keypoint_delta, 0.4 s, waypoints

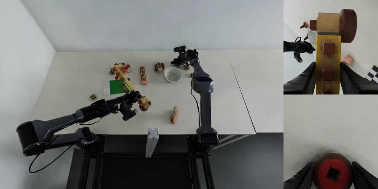R 279 916 791, -16 87 47, 95 1 31, 51. L -30 711 370, 61 59 52, -65 76 -10, 31. Camera 934, 0 88 48, 100 0 0

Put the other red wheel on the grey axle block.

R485441491529497511450497490 L498503509518475510478522503
